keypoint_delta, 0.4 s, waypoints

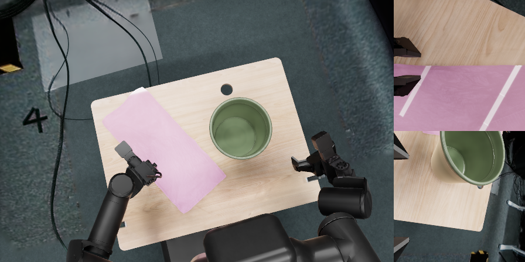R 360 1232 169, -28 82 50, 86 -2 51, 107. L -183 1421 97, 0 100 -1, 74 1 67, 30. Camera 1457, 0 98 18, 100 0 0

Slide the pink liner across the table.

L501523500498500498505501504
